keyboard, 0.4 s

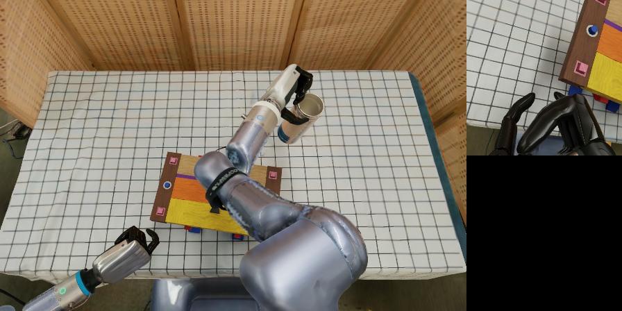R 160 542 339, 52 85 -3, 7 -1 100, 63, tips -26 91 121, -39 142 137, -40 85 90, -52 87 72, -66 87 59. L -239 710 78, 8 86 51, 96 -20 19, 28, tips 16 96 110, 39 121 136, 33 85 81, 45 87 64, 61 89 53. Camera 850, -1 93 38, 100 1 0

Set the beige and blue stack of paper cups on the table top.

R> a42 r26 s34 q1 l3 x16 L> a38 r8 w5 k7 q7 l5 z6
